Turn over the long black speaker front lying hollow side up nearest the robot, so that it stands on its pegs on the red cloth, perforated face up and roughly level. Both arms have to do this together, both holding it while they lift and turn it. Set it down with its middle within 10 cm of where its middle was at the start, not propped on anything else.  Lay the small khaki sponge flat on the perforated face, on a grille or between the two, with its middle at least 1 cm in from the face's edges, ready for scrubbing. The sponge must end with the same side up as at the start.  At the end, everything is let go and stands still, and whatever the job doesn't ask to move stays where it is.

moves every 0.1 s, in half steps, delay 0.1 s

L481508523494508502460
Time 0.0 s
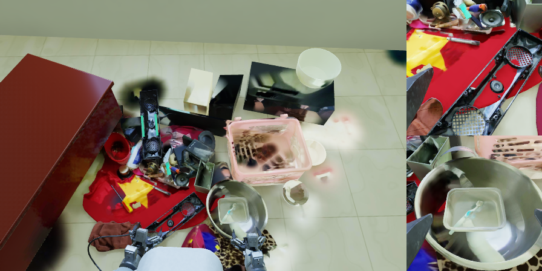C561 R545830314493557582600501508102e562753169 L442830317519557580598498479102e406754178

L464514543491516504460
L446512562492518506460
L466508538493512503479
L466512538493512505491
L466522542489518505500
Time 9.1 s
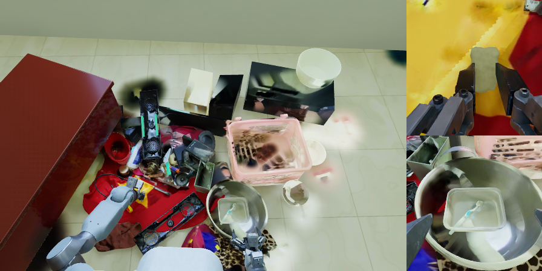C561 R545830314493557582600501508102e562753169 L416885368510594534596500472022e383767272

L500500500500500500520
L502500499500500500506
hold
hold
hold
R472502512496496500460 L501484497498496501500
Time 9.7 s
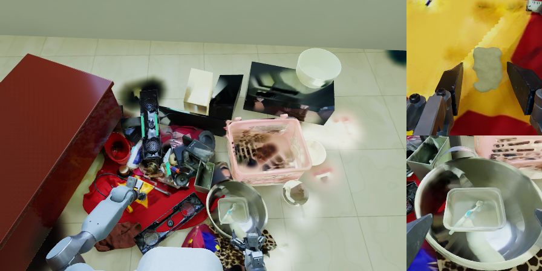C561 R545830314493557582600501508102e562754170 L416885368510594534596500472045e382766272

R445504525493494499460 L503470497494490500500
R428498536494494500460 L504460500494488500500
R428500536492492501460e511546547 L508460499496488500500e471462523
R430500536491492499470e518548553 L506462493494490502500
R430500536493490499483 L507464491494492502500
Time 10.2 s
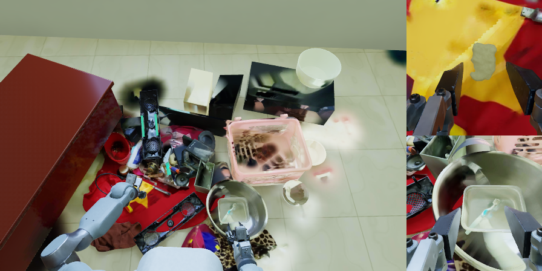C561 R532832320490564576599501513041e562762178 L416877367506595529598499482045e379762274

R427502533491490499495 L512464486494490500500
R431506533490492498500 L508466484492490501500e480466519
R430506536491492499500e501550571 L513466484492490501500e484470518
R430510534491490499500e564542607 L514466481494488502500
R433512532490488496500 L517470478494488500500
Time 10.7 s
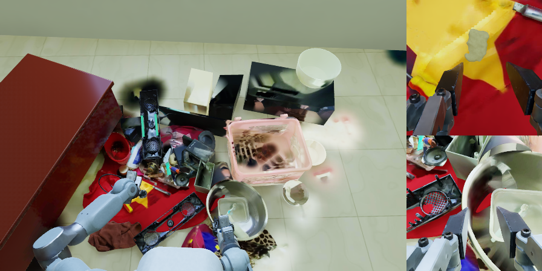C561 R515833327485570569598502520031e563774194 L418869363502597523600500493045e374755278

R433512532489488494500 L521472472493488499500e490482506
R433510537491486493500 L516472472491486499486e488476512
R432514535491486493500 L517474469492486501486
R437516535491488493500 L521476467491484499489
R438518533489488494500e507494647 L524478460490482498500
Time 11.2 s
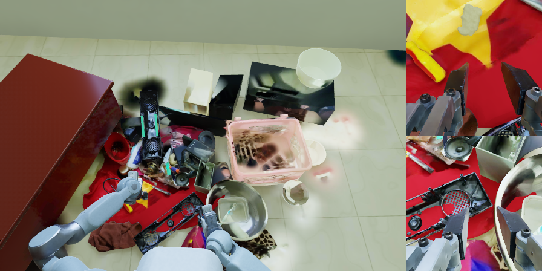C561 R498837335481578560596502528031e580779232 L422863355499599515600500507033e372752279

R438522533486486493500e497486649 L522480460490482498500e488480507
R442522537487486490500 L525482455490482498500e488476512
R444526537487486490500 L522486454490482498500
R444530532485486491500e470466630 L528490447488480496500
R453530533487486490500e468460622 L526494448488480496500
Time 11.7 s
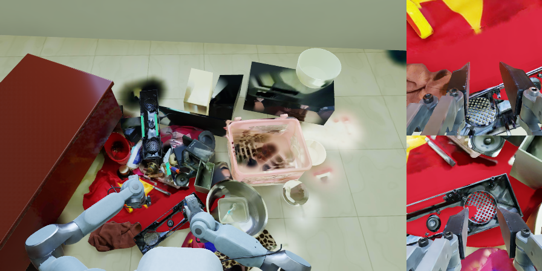C561 R481843341479587545592502539031e576776265 L427859343499600505597499525031e370750279

R456534536486484488500 L529498449490478496500
R456546529482484488500 L531502444487474495500
R472534527489488489500 L524504458489482494500
R486534523490490487500e461444583 L518508471491482493500
R486542512486488488500e455438584 L514510472491478493500
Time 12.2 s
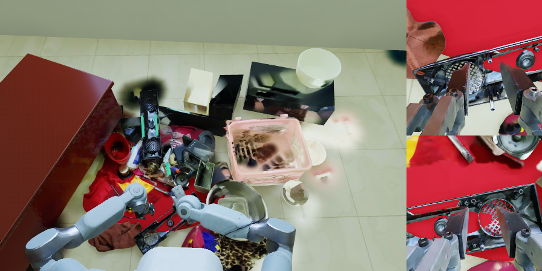C561 R470851347481593530586501550031e566766291 L434859331504600494590499543031e370752276

R488534522491488489500 L512512471491480495500
R501522519494494492500 L506508484495490498500
R501522508495494493500e472464538 L503508492495492498500e500498504
R500522506493494494500e472462538 L503510497494488496500e500498504
R504520509495494493500 L499510498497488497500
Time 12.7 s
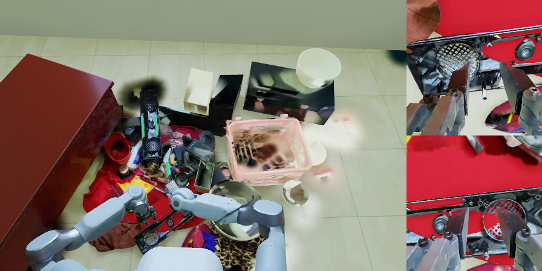C561 R466858348484597521582501557031e558755305 L436861326509599488584499554031e370753275

R503518507497496493500 L499510498497492499500
R502518504496496495500e473472524 L502508495497492497500
R499514503496494495500e471464529 L503508497497492497500
R506514510498496494500 L501508497497492497500
R502514506496496495500 L502506499497492499500
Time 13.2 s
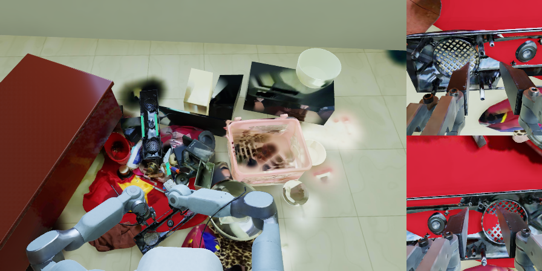C561 R466863349488598516579500561031e551749311 L437863325512598486580499560031e371753275

R503508503e484482513
R502502506e491484510
R502500506
hold
hold
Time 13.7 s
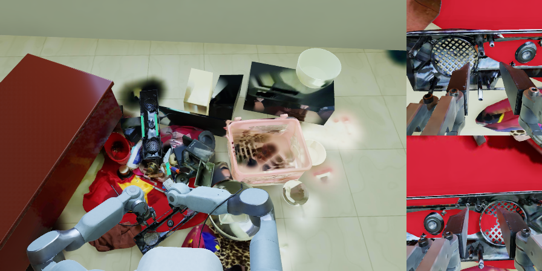C561 R466864349489598514578500562031e548746312 L437864325513598485578499563031e371754274

hold
R497516499 L497516499
R494530496 L497528497
R498526494 L496524495
R503524497500500500487e482488510 L496522495500502500487
R503522501502500499487e481484512 L497524499500502500487
R506522504501500497491 L498524496500500500491e511518491
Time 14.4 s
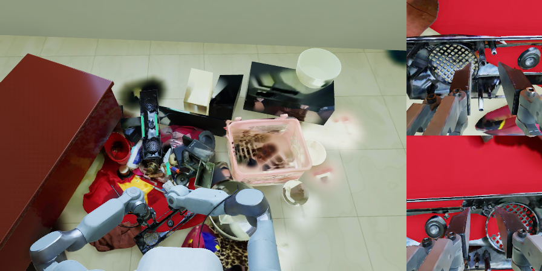C561 R465869348488598514579500562023e545747312 L436869325513598486578499563024e372755274

R503518503 L499520498e511518489
R504512500 L499512498
R502512499 L498510501
R500516500e486494504 L499512503
R502518499e488496503 L501516502
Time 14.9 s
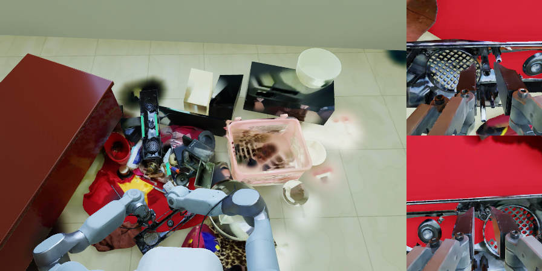C561 R465873349489598514579500562018e542747313 L436873325513598486578499563019e374758273

R505514502 L500514500
R503508503502500499482 L498508496498502501482
R501504497500500500482 L498504496500502500482
R499500498500500500491 L500502500500502500490
R502500499500500500494 L500500500500502500494
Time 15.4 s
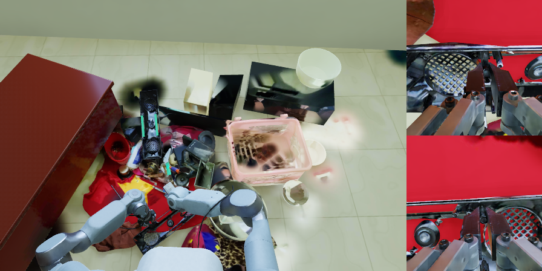C561 R465875349489598515579500562007e541747312 L436875325513598485578499563008e375759273

R502500499500500500494 L500500500500502500494
R502500499500500500494 L500500500500500500494
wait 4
R500482500500500500508 L500482500503500503494
R500464500 L499464503507500506494
R502458499497504499500 L498458510519506514494
R504462500496508500500 L494462516528512521494
R506468498497514499500 L499468513528518521494
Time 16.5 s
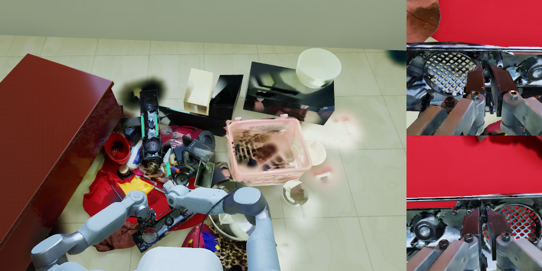C561 R466869349490599514580500560008e544745314 L435869327505600494579499562008e373757272

R510474498497520499500e508484508 L501472517527524519494
R508478499497524499500e505486507 L498476522526526515494
R510478502499526498500 L501476528525528513494
R508482499497528499500 L500480530524528512494
R509486496497528499500 L502482530524528512494
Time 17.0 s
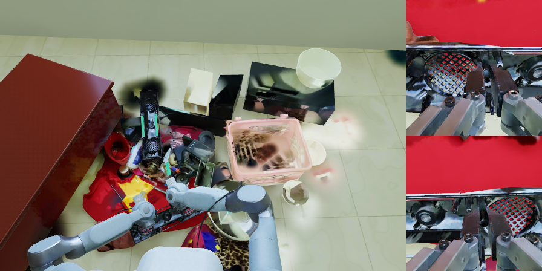C561 R469863348494599513591500542008e547743315 L434863333491598520590500543008e370754271

R507488497498528501500 L500486530525530509494
R508490494496528502500 L500486530527530508494
R506490493496528500500 L502488530527528508494
R506492493496526500500 L503492527526526506494
R501496493496524502500 L502494525530524505494e489498474
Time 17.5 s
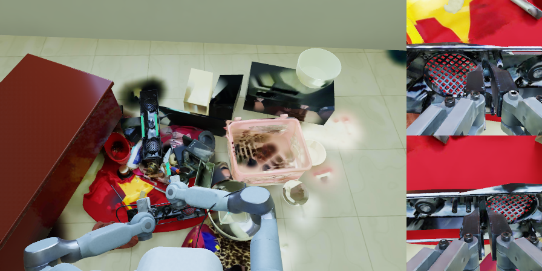C561 R471860347498599511598500518008e549745313 L433859342491589546598500519008e368752270

R500496494496522502500e506526482 L501494523532522504494e490502472
R500500494496516500500e502528484 L503498512534514503494
R496500495496510502500 L501500508536510502494
R498500496496504500500 L502504499536506502494
L500504496538502502494
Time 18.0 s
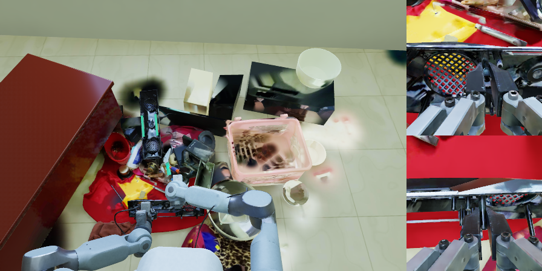C561 R472859346499600509600500504007e549749311 L433857347497569573600500505008e367754264

R497500499496500502500 L500504494538500502494
R496500500494500502500 L498504494538500502494
R496500500494502500490 L498504496538500502494
R496498502e494508496 L497504497538500504494e542554454
R494498502516500502494e514516488 L496508495519500503508e525534457
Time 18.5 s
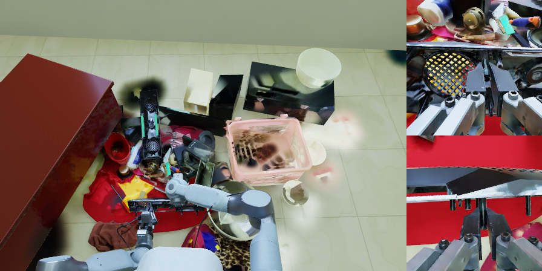C561 R472860346500600505600500503007e549749311 L434856348497538592600499504008e373763259

R494502500532500504494 L494516490498498501500
R494504496538500504494 L499512492492500501500
R496506495538498502494 L501510493492500501500
R497508493538498502494e517538467 L502512495494500500500e500504480
R497512493538498502494e514546462 L503514497493500499500e502506478
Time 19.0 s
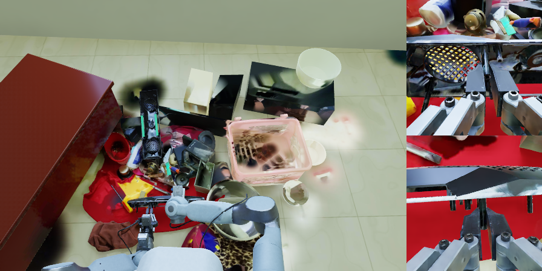C561 R472861348499594535600500504007e554754307 L434859347496537593600500505008e376767254

R496518486534500503494 L500518494493500499500
R498518490536500502494 L500518496494500500500
R499520492538500502494 L503520497494500500500
R499524492538500502494e488552451 L503524497494500500500
R500526494538500502494e484558442 L502526499494502500500e508510484
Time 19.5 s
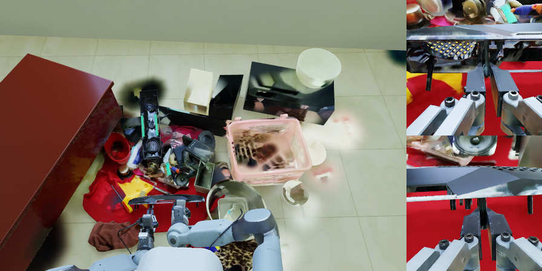C561 R472864348497575566600501504007e553764298 L434863346496543590600500505008e377768251

R501532491536500502494 L504528498494502500500e511512480
R500532494538500502494 L500528496494500500500
R502532495537500500494e462556425 L501530497493500499500
R504536483517500499508e485548428 L505530487493500499500
R510542468497502499500 L510528476494500500500
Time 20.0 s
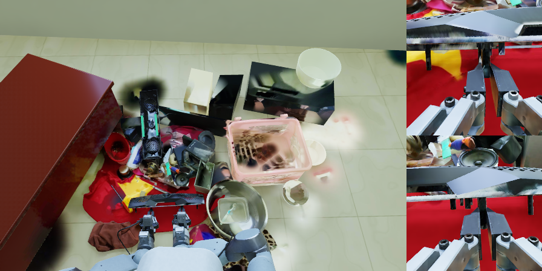C561 R472870347495550587600501505007e547776283 L434871344496548588600500505008e379770249

R508538468491502499500 L511528474494500500500
R510542468490500498500e506520458 L514534470493502499500e513512479
R506526482493500499500e509520459 L509522481e509510479
R506526484494502500500 L506522484496502500500
R503526486 L506524489
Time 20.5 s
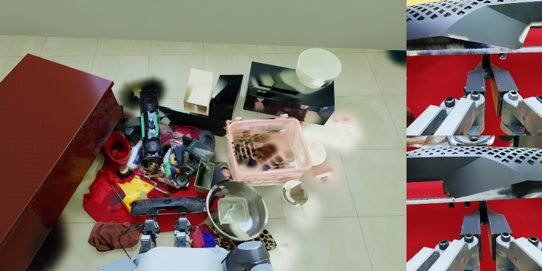C561 R473877341496554584600501504007e548782274 L435877339496552585600500505008e382772246

R505528485496500500500 L505526487496500500500
R502518490e501510476 L504518490
R500514496e502510473 L503514492496502500500
R502518495496502500500 L504516494
R502518495 L504516494
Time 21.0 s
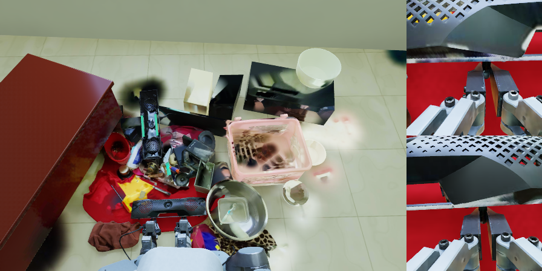C561 R474882339496556583600501504007e547784269 L436881338497554584600499505008e383774246

R502516495 L504516494496500502500e511508489
R502518495496500502500 L504518494e511508489
R501516493e500508480 L502514495
R500510496e501506482 L501508497
R500506496 L503504497
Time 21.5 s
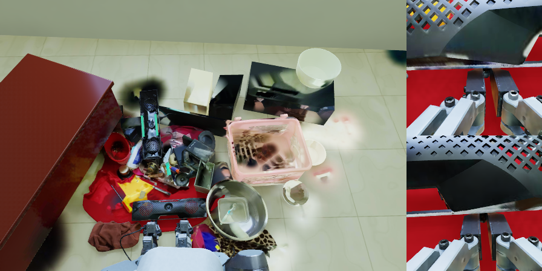C561 R474885339496557582600501504007e547784267 L436885337496556583600500505008e385775245

hold
hold
hold
R500502500499500498527 L501502497497500499527
R500502500499500498527 L502500499497500499527
R498500501500500500520 L501498502500500500520
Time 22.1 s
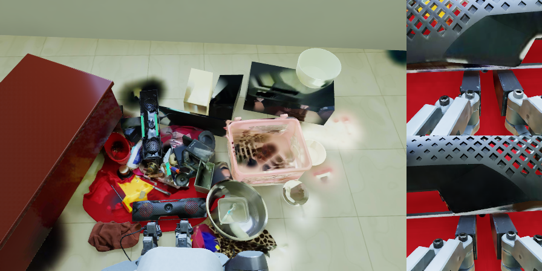C561 R475886338496558581600501504022e546785266 L437885336497557582600500504021e385775245

R498500501500500500505 L496500502500500500506
L496500502
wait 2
R500496485492500501500 L496496486494500500500
R500492470483500501500 L498492470485500500500
R500478452477500501500 L504478453478500498500
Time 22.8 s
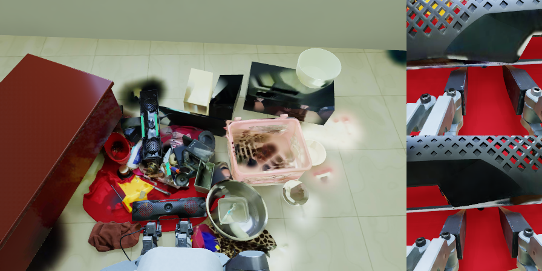C561 R475886336497561579600501504034e548784266 L436885334496560580600500504034e383773245

R496466443474498500500 L511466443473500498500
R498436460477498503500 L512438456468504496500
R505414481482500503500e563486495 L514416472465508495500
R514408498491500504500e560488488 L505396511466510497519e440436518
R516414498 L505394533466512497519e453442528
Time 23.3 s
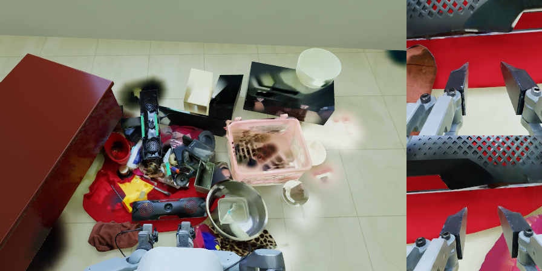C561 R479874327498576565600500504034e562781267 L435874322498581558600501501036e370762245

R516436498501500502540 L492410558477510497513
R512452502501500502540 L485432567482510499500
R512460504501500502540 L479450563481510501500
R510476502501500502538e518498486 L487464547492506501500
R503482503501498502526e512502482 L480476552494504502500
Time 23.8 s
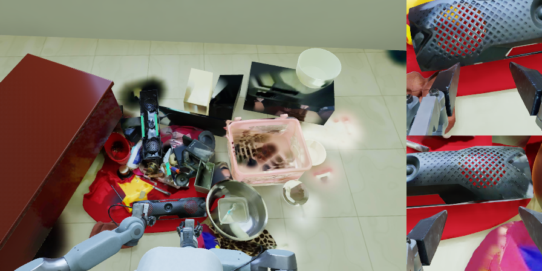C561 R483861327497576565600501504081e571779266 L432857333503592538600500492052e363752254

R506484500500500500514 L476488551487508501500
R512480504 L466478579488508503500
R505484502 L475486554494504502500e497476551
R505488502 L480496550494504500500e499474555
R504488505 L471508551488508503500
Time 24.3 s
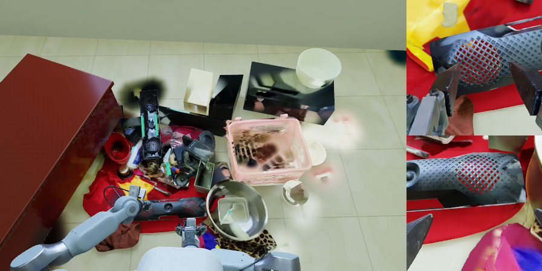C561 R485858327497576565600501504101e573779264 L427854345505595529599499486052e364749264

R507488506e509500485 L462504574491506504500
R504492505e506504482 L474504548495504504500
R504496498 L471514545493506505500e508456570
R502494499 L476530547490508502500e519450587
R503492501 L460528564493508505500
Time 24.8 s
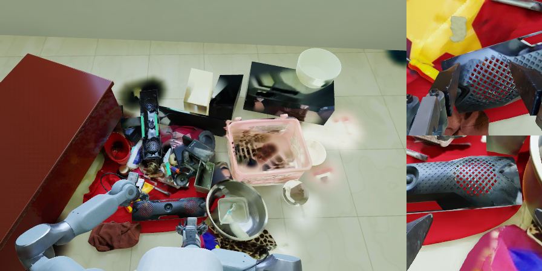C561 R486856327497576565600501504101e574779262 L423857357506598520598498480052e366743279

R501494502 L464518543496504506500
R503498501 L475526523496504506500e521484541
R501498502e502504484 L488532514496506502500e522488538
Re501506482 L488532514497506503500
L484524513
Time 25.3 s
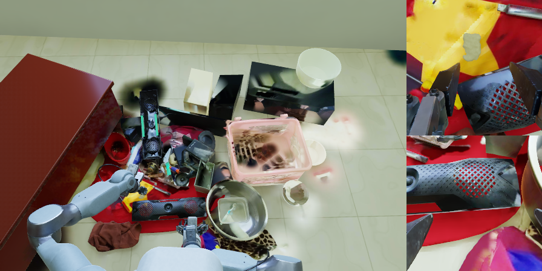C561 R486856327497576565600500504101e574779261 L418863365505599516597499475052e372737293

L493520509499502503500
L492516508e517482530
L492516506498504501500e516476534
L489512509
Re500504485 L489512511
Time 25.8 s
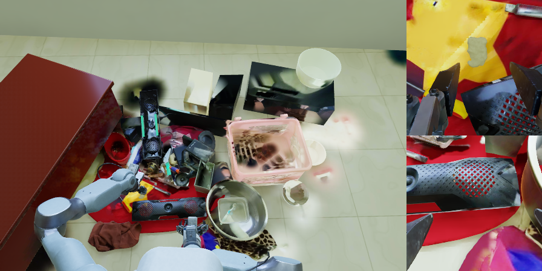C561 R486855327497576565600501504101e574779260 L417868367505599515596499473052e376735299

Re501504482 L494514507499502503500
L497510503e513488521
L496504500e509484516
L494498502
hold
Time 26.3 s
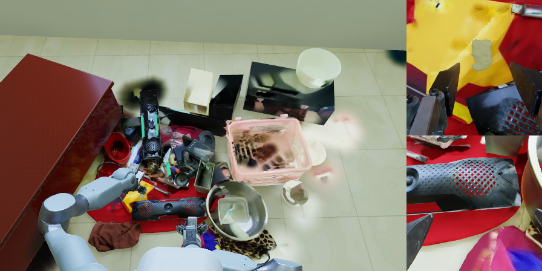C561 R486855327497576565600501504101e574780258 L416870368504599514596500472052e379735302

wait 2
L500524500500498500500
L501544502500494500500
L498542496
L495532498
L494528502e522502517
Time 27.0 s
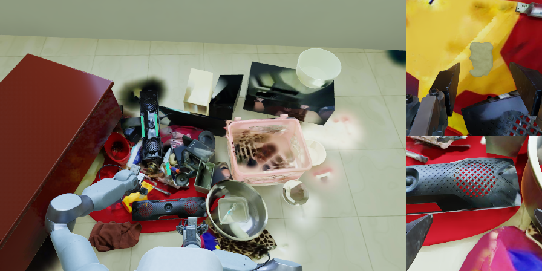C561 R486855327497576565600501504101e574780258 L417876368504599514597500474052e382738303

L497528499e524500520
L493520499
L494514502
L498514501
L499518498
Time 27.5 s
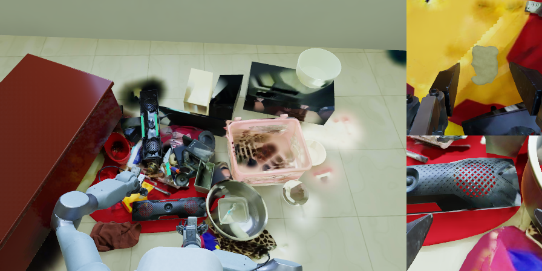C561 R486855327497576565600501504101e574780258 L416881368504599514597500474052e387739306

L497518499e518500512
L497516499e519498514
L494508502
L495502504500498500460
L499500503500498500460
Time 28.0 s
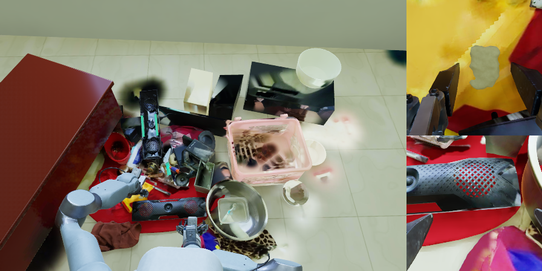C561 R486855327497576565600501504101e574780258 L416885368504599514597500474047e390740307

L500500500500500500470
L502500499500500500489
L502500499500500500492
L503500501500500500492
L503500501500500500492
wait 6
L499462498
L501424497
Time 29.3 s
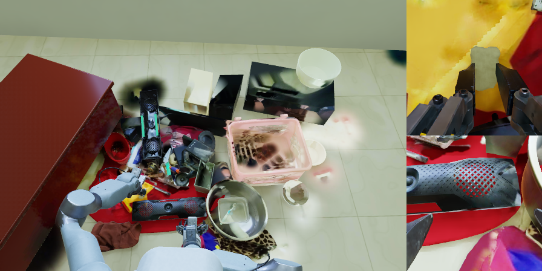C561 R486855327497576565600501504101e574780258 L416884368503599514597501475021e388739307

L513402499
L525404492
L542416470
L550426458
L561454444e480462493
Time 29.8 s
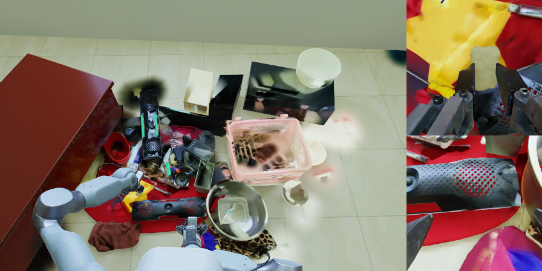C561 R486855327497576565600501504101e574780258 L418863365502599515597502476020e377726304

L560476442e492474501
L544490449
L542504450
L540512455
L539516453
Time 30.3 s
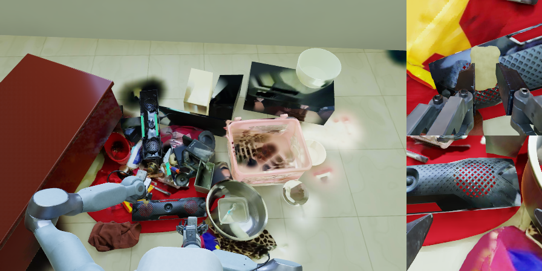C561 R486855327497576565600501504101e574780258 L430858353503599515597501476020e375722303

L529520466
L518522475e513506510
L511522480e514504512
L509518485
L506510493
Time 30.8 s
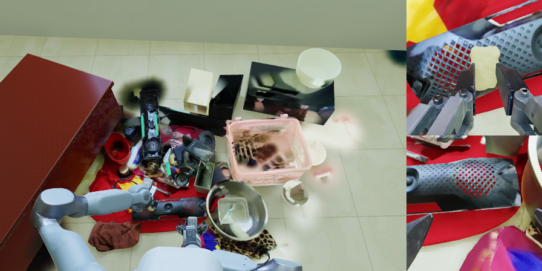C561 R486855327497576565600501504101e574780258 L436863347503599514597500475020e378725305

L501510493
L498514496
L500516496
L500516496
L501514497
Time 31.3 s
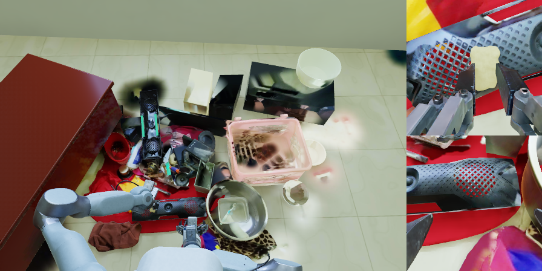C561 R486855327497576565600501504101e574780258 L437866345503599514597500475020e379726305

L499510498
L497504499
hold
hold
hold
L498500501502500499526
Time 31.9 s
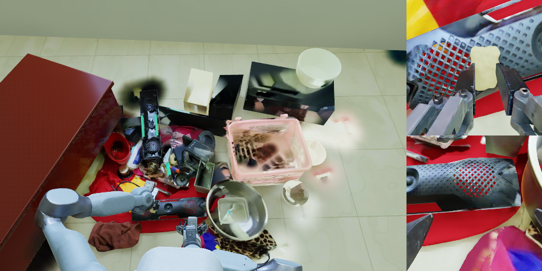C561 R486855327497576565600501504101e574780258 L437867345503599514597500475020e380727306

L500500500502500499526
L499502498500500500520
L501502497498502501506
hold
hold
